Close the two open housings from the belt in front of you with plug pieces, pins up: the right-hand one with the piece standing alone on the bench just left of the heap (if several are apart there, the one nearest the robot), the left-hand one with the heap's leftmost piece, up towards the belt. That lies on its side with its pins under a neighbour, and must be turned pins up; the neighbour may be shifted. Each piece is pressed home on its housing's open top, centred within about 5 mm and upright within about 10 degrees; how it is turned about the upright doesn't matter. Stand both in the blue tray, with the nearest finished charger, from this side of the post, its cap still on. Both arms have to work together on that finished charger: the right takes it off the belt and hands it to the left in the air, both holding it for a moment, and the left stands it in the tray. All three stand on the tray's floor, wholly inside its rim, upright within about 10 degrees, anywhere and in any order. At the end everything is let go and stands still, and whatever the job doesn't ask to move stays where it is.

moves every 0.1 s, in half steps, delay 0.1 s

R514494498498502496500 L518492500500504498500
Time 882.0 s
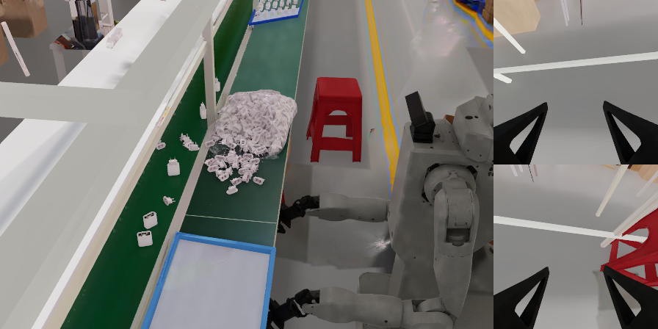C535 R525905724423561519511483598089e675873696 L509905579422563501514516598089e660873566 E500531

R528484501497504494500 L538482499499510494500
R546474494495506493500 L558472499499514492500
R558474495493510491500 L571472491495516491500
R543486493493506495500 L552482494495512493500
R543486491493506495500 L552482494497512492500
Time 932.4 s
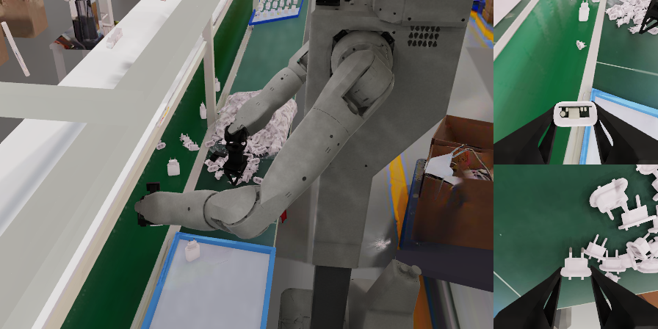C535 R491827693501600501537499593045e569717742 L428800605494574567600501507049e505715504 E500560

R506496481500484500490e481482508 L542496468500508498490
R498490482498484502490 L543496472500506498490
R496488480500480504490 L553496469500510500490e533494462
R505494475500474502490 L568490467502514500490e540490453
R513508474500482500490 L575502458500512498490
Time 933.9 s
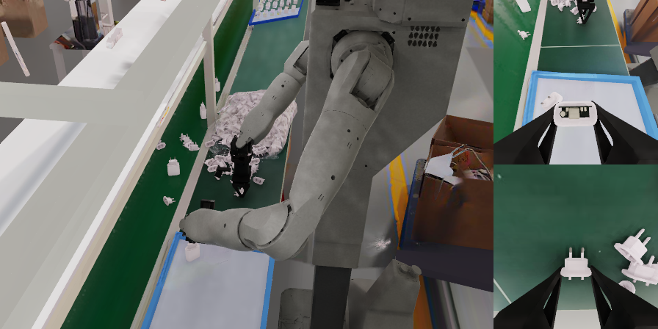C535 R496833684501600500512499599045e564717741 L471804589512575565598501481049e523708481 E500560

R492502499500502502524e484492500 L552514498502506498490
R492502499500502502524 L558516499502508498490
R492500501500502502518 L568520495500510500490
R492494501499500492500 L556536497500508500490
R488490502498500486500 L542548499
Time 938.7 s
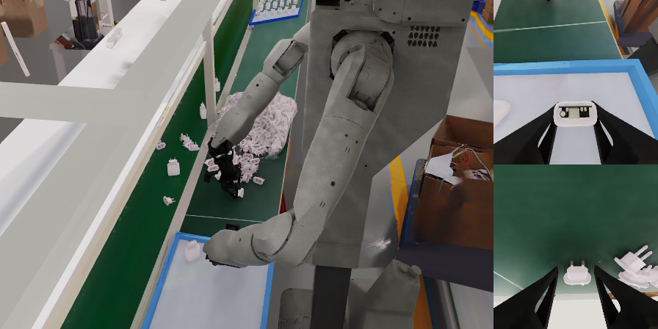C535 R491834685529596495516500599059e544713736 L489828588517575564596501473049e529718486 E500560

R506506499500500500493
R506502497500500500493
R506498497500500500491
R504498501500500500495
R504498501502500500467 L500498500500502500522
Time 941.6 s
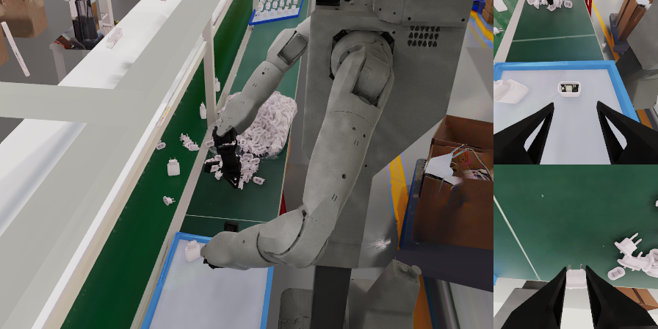C535 R490821680518598490508508599031e547706743 L489814574518569570597501475069e533706474 E500560

R512486480488488518490 L498488420508492499500
R510484481488488520490 L498486420510492499500
R509484479488488518490 L500486421510492499500
R510484481488488518490 L501488415508492497500
R508484481490488519490 L499488413510492497500
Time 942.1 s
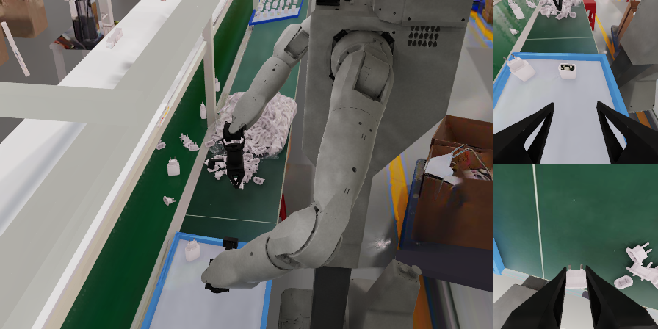C535 R490817674503598481495520598031e553703748 L489811556514562577598501481069e539699467 E500560

R510484481490488517490 L498486420510492499500
R513482474486486520490 L498488424508492499500
R512480470483484524490e540496513 L501488427508494499500
R514478468483482526490e544496515 L498492454e517492492
R520482469483482526490 L497496478e514498496
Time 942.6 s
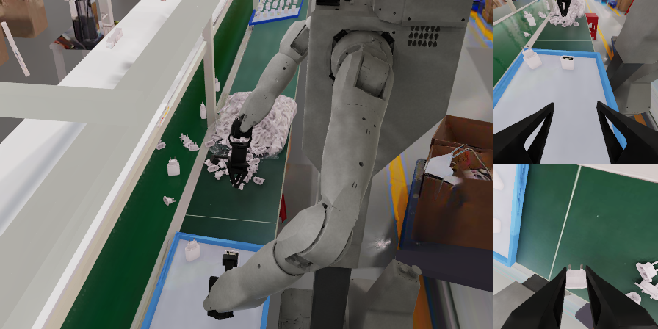C535 R489811666484593466475529592031e559701751 L489808538510555583599501487069e543694463 E500560

R522484465483482526490 L501500496
R514482466483484526490 L510504501
R514484464483482526490
R513486462481482527490
R515490460481482527490e526512497
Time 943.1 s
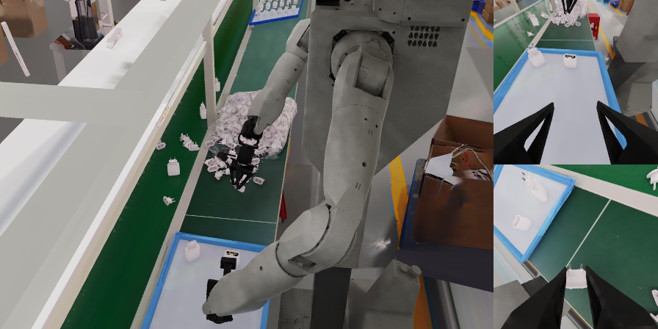C535 R490806657470581450455534582031e564700753 L488808538509554583599501488069e544694462 E500560

R515492460483482526490e526518495
R521498457483482526490
R521500455483482526490
R514500452483482526490
R516500448481482527490
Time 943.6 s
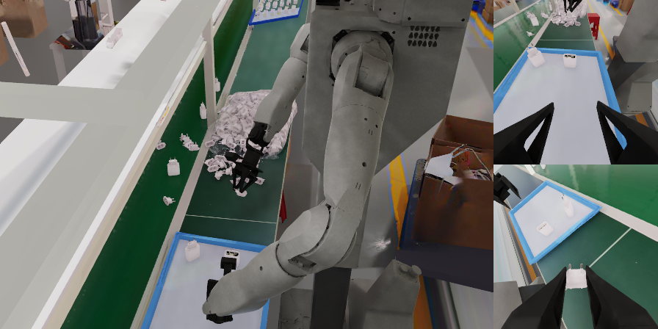C535 R492803646461561431432531566031e568705751 L488808537510554583599502488069e544694462 E500560

R515502446481482527490
R515506446481482527490e507540473
R515506446481482527490e508542469
R519506445481482527490
R519504445483482526490
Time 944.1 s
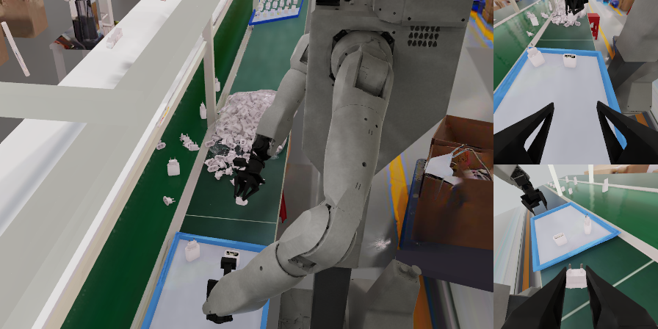C535 R494803635460540418417522551031e568712745 L488808537510555583599502488069e544694462 E500560

R515502444483482526490
R515502444481480527490
R515504444481480527490
R513508442483484524490
R511510444486486520490e498546450
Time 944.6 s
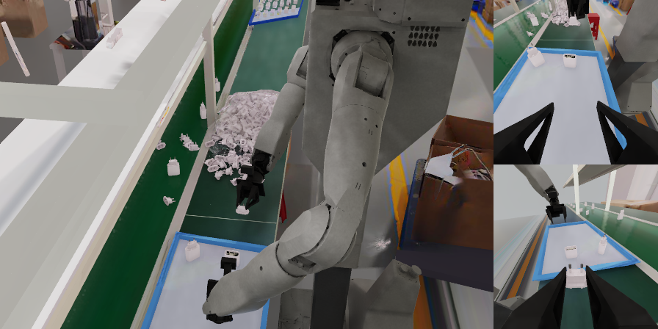C535 R495803623467517407406506535031e564721737 L488808537510555583599502488069e544694462 E500560

R510510452490490515490e502540455
R507514463493496507490
R504516471
R499514478
R501508480
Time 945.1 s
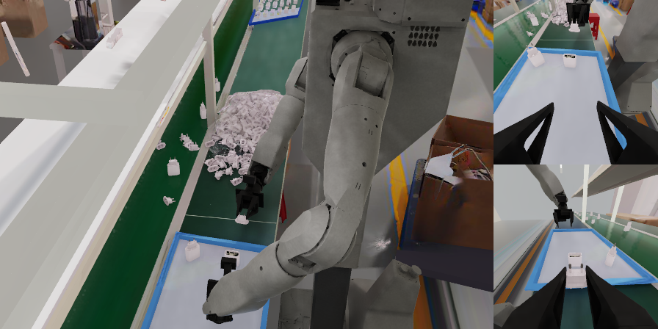C535 R495806614472509405404499529031e563729728 L488808537510555583599501488069e544694462 E500560

R502508484
R504510483e514516482
R504512483e516518480
R508512483
R512508486
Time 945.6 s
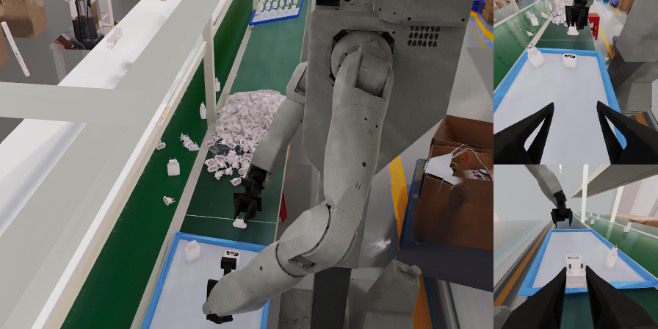C535 R494807611471508405404499529031e564731725 L488808537510555583599501488069e544694462 E500560

R507504493
R506502497
R506502497
R506502497
R508502497
R508500497
R506500497
R506500497
R506502497
R506502497
R506500497
R506500497
R506500497
R505500495
R505500495
R506500497
R506500497
R506502497
R504500498
hold
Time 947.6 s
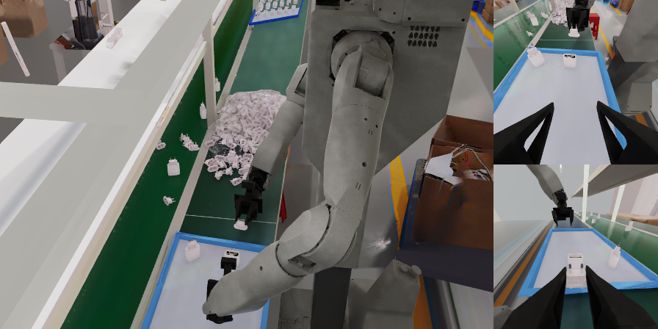C535 R495808610471508405404499529031e564732724 L488808537510555583599501488069e544694462 E500560

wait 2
R495500474
R488500451
R481496432498498500490
R477492426
R475492429e487526449
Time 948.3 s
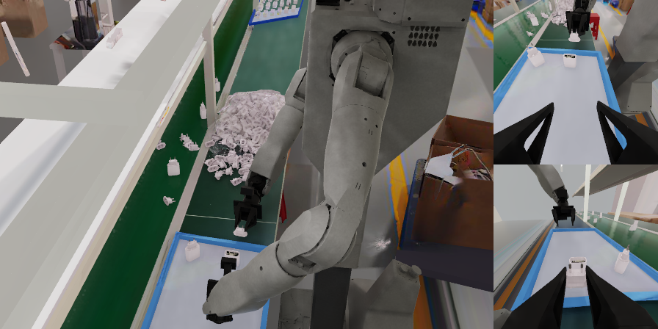C535 R494809601473509404404500527031e562735719 L488808537510555583599501488069e544694462 E500560

R471494433500498502490e489526449
R474496437
R484502436
R492514457
R493524479
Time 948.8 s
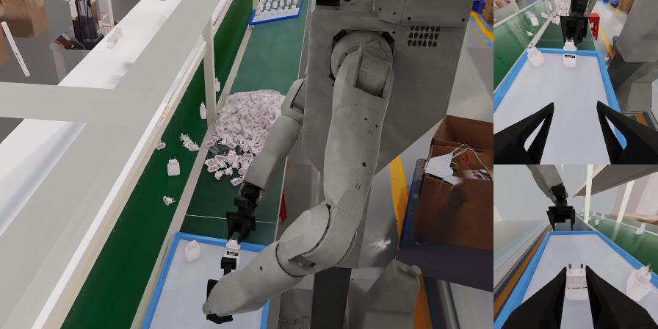C535 R489809586474509404404500526031e559741708 L488808537510555583599501488069e544694462 E500560

R498530498502500500490
R501530508506500497490
R509526509507500495490
R513530510509498495490
R518538514511498493490
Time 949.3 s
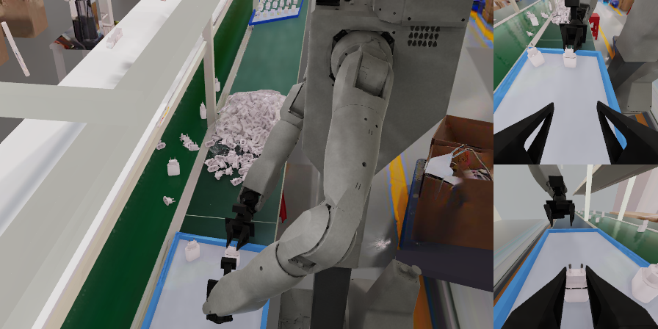C535 R488814585473510404404500527031e558742704 L488808537510555583599501488069e544694462 E500560

R522544515513498492490e516502500
R520536514511498495490e516502500
R522534511509498495490
R513516506504500498490
R504498499498500500490
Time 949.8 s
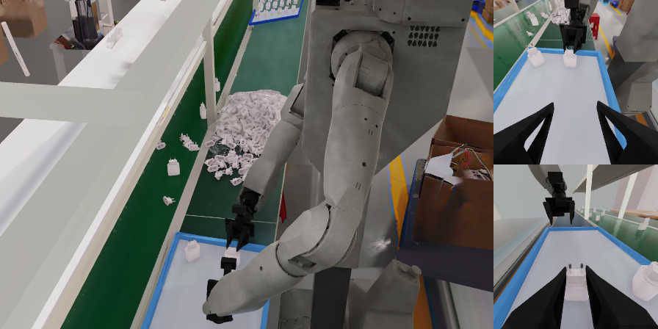C535 R488815585473511404404500527031e558743703 L488808537510555583599501488069e544694462 E500560

R502482498496500502490
R497468494494500503490
R496474499
R496486501
R495496505
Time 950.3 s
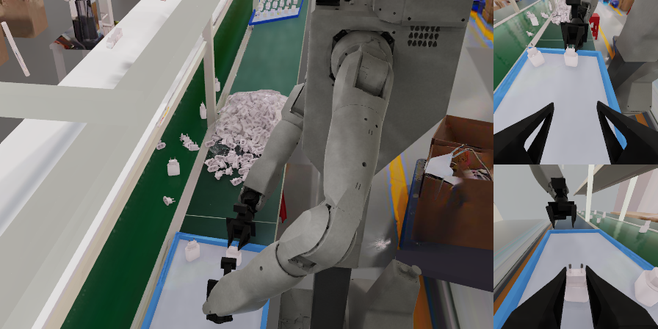C535 R489812584474509404403500526031e559743704 L488808537510555583599501488069e544694462 E500560

R495498507
R495496507
R495496507
R495498507
R495496505
R495496505
R495496505
R495496507
R495496505
R495496505
R497496504
R497496504
R497496504
R496496502
R498496500
R498496500
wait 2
R500504498
R500514500
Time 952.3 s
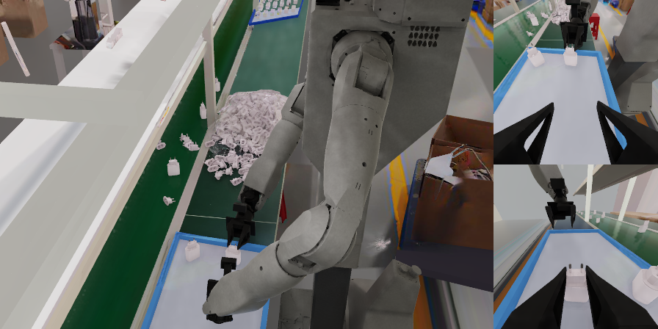C535 R488812585474509404404500526031e559743704 L488808537510555583599501488069e544694462 E500560

R500514498
R501514496
R503508494
R505508491
R505506493500498500520
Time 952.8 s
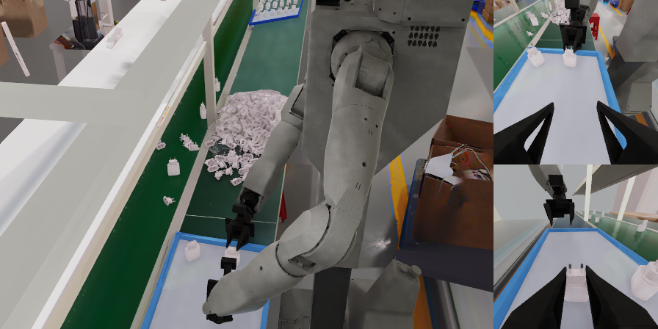C535 R488815585473509404404499527031e559743703 L488808537510555583599501488069e544694462 E500560

R505504495500498500520
R505502495500498500516
R505502495
R505502495
R503502496
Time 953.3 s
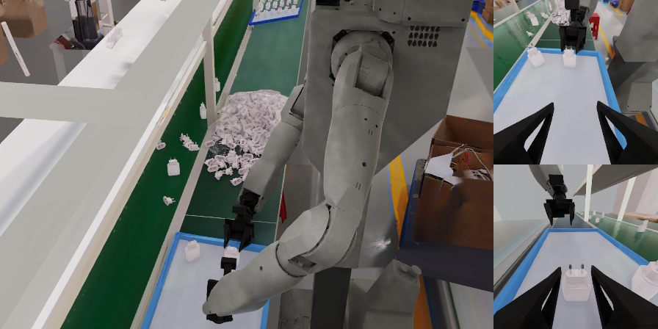C535 R488815585473509404404499527049e559743703 L488808537510555583599501488069e544694462 E500560

R503500496
R509486525
R515474553
R515476559e533482552
R501488570506508497500e535480552
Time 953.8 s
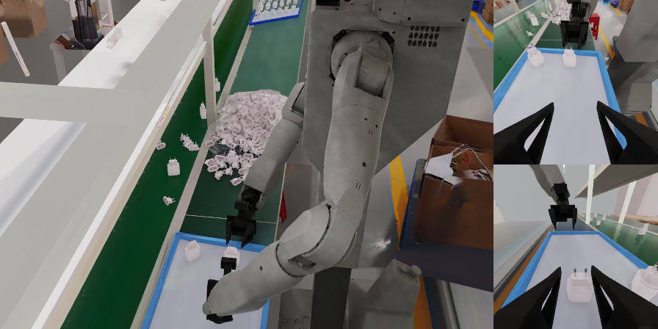C535 R490811588475507404403499525049e560742706 L488808537510555583599501488069e544694462 E500560

R493492573507512495500
R497484575507510493500
R495492555505508495500
R481494559508510497500
R476492562509514495500
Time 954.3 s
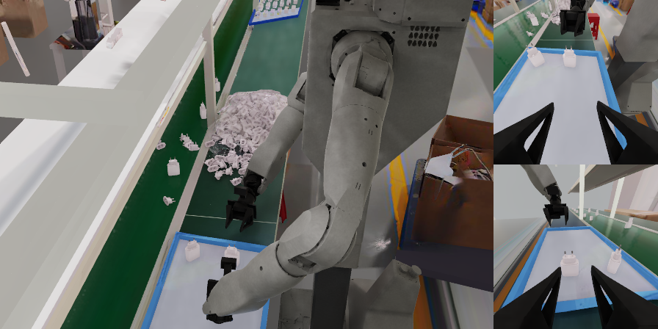C535 R488809604468513406405501532049e566737718 L488808537510555583599501488069e544694462 E500560

R473488572509516495500
R479494559508512497500
R481498559507512495500e522482527
R478496563507514493500e524480529
R479492571509516493500
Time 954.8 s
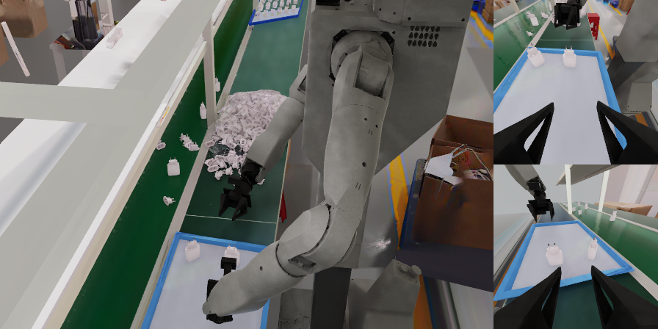C535 R481807618457520412410503544049e569732726 L488808537510555583599501488069e544694462 E500560

R487496556507510495500
R483496559508512497500
R476494564509514495500
R473490572509516493500
R481492557508512497500
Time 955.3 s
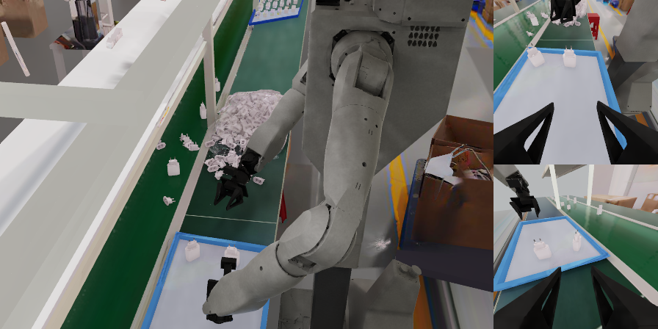C535 R476805632449528418416504554049e572727732 L488808537510555583599501488069e544694462 E500560

R480496561508512497500
R478496563509514495500
R475490572509516493500
R481490555507510495500
R479494559508512497500e514484516
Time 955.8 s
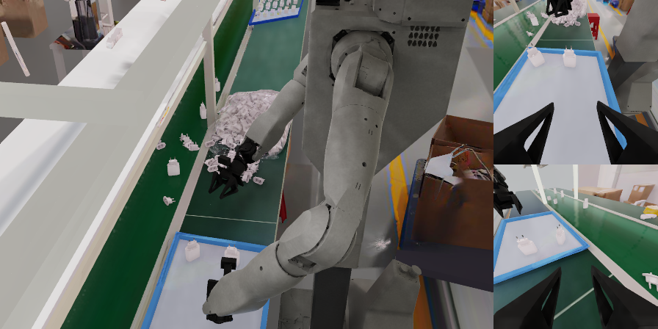C535 R470804647442535426422503563049e574722738 L488808537510555583599501488069e544694462 E500560

R476494564507514495500e516484516
R477496571507516493500
R489498554507510495500
R487502558507512495500
R480500565507516493500
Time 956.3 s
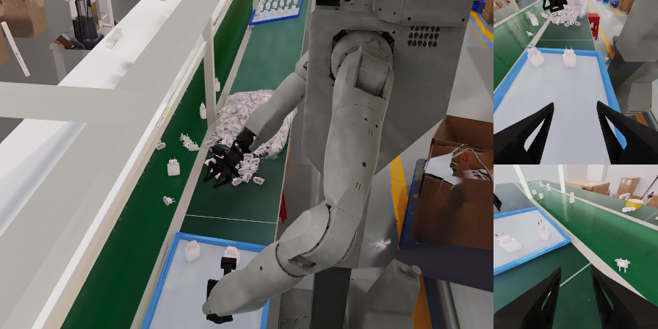C535 R465803660436541435429502570049e576718742 L488808537510555583599501488069e544694462 E500560

R475500574509518493500
R483498559507512495500
R483500557507512495500
R480504565507514493500
R475504576507516493500
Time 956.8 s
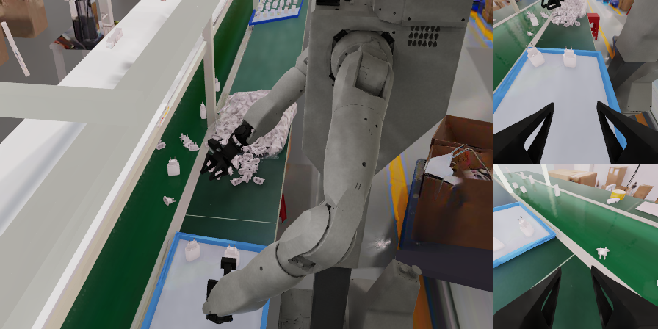C535 R461804673432548444438503578049e577715745 L488808537510555583599501488069e544694462 E500560

R480502561505512495500
R480504563507514495500
R478506567507516493500
R476508578507516493500e504496501
R480504563505512495500e504498499
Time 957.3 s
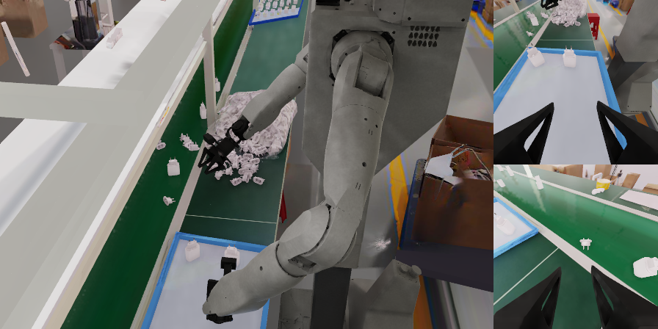C535 R456805686429553454447502585049e577713746 L488808537510555583599501488069e544694462 E500560

R483508561503512496500
R491522560505514489500
R486522568505516489500
R486512552503512494500
R481508553503512496500
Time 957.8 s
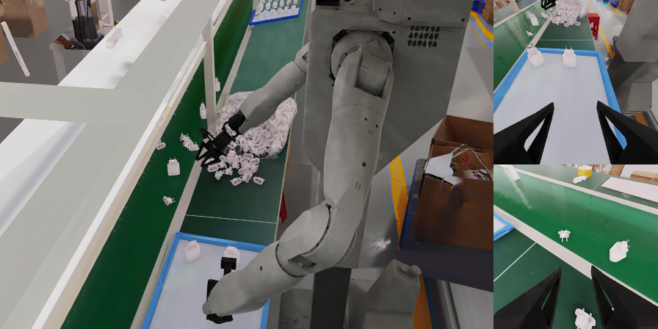C535 R453809703427559465457502590049e577713746 L488808537510555583599501488069e544694462 E500560

R478510561505516493500
R475512570505518493500
R481506553503512496500
R480508551503512496500
R479512553503514494500
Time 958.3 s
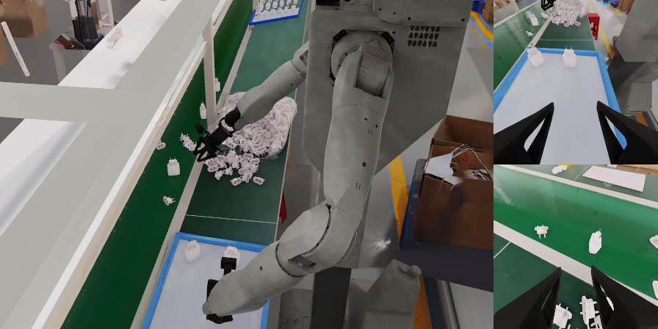C535 R449812717427564475468501595049e575713746 L488808537510555583599501488069e544694462 E500560

R476512551503514494500
R478508547503512496500
R483502528502508498500e495510491
R481506510e492516485
R482512500
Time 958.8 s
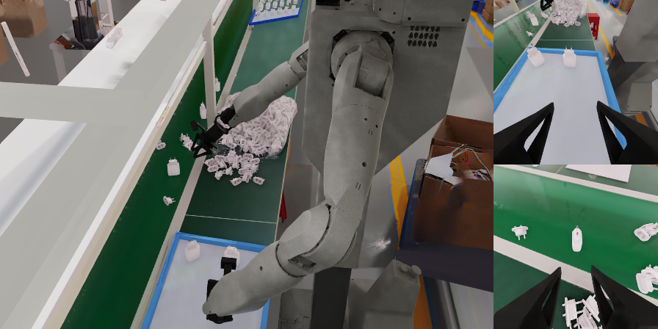C535 R444814727427566483477500597049e572715744 L488808537510555583599501488069e544694462 E500560

R489522493
R489516493
R485508496
R482504500
R482504500
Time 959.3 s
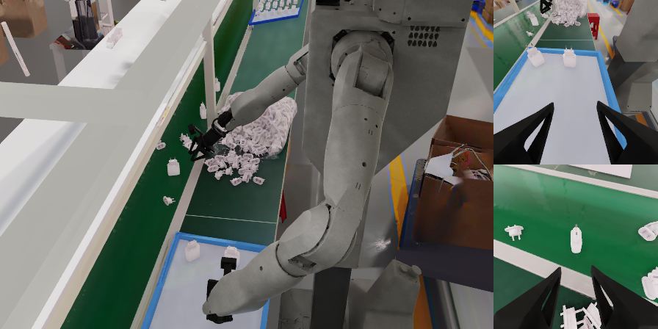C535 R442818727428567483478500597049e570719740 L488808537510555583599501488069e544694462 E500560

R484506500502502500500
R490502497
R494498497
R496496501
R496496502
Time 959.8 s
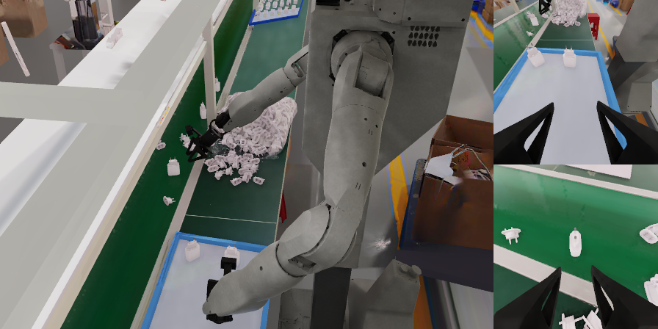C535 R439819726428567484478500598049e568720739 L488808537510555583599501488069e544694462 E500560

R498496502
hold
hold
hold
R481512494
R460526489
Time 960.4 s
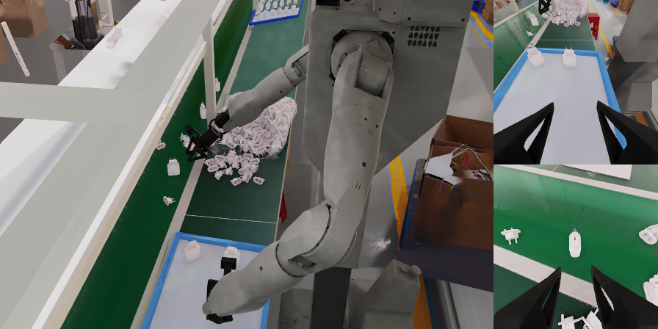C535 R439819727428567484478500598049e567720738 L488808537510555583599501488069e544694462 E500560

R451532482
R450526472
R459522477
R464522484
R468522490
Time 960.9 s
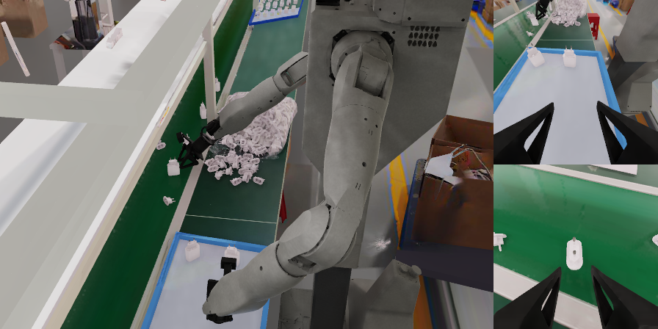C535 R429828724428567485479499598049e556726729 L488808537510555583599501488069e544694462 E500560

R468522490
R478510489498502500461
R489500489498500500461
R497496492498500502475
R498498500500500502485
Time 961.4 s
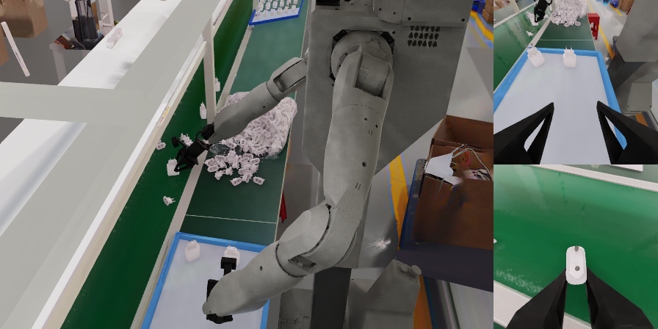C535 R425831723428567485479500598026e551728723 L488808537510555583599501488069e544694462 E500560

R500498500500500500485
R500498500500500500485
R500466502500496500490
R500438500500494500490
R499438506
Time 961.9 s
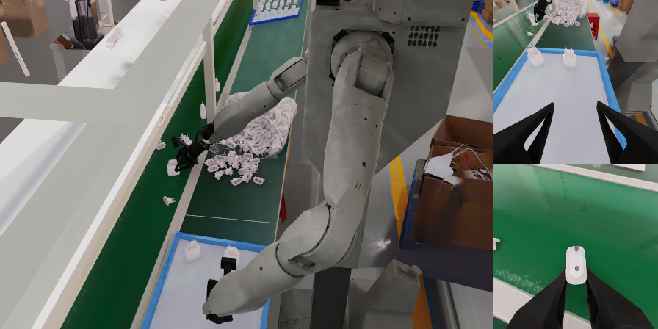C535 R426827720429568482476500597026e553727726 L488808537510555583599501488069e544694462 E500560

R505438505500494502490
R514438486500488500490
R517428472498484500490
R521446457500484500490e534482528 L490492515500502500500
R529466444500482500490e533490518 L480486533500506500500
